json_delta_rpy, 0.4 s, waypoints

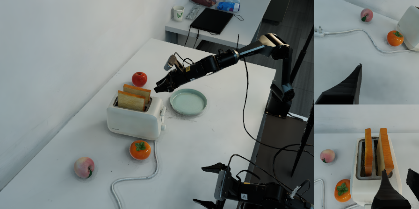R 457 21 234, 79 26 -56, 20 -96 -17, 33. L 170 296 133, 91 -1 -41, 11 -95 27, 100. Camera 103 773 935, 31 -65 -69, -90 -44 1

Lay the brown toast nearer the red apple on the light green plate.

{"right": {"position": {"x": 18.4, "y": 11.5, "z": -16.9}, "rotation": {"roll": 0.0, "pitch": 0.0, "yaw": 0.5}, "grip": 0.32}}
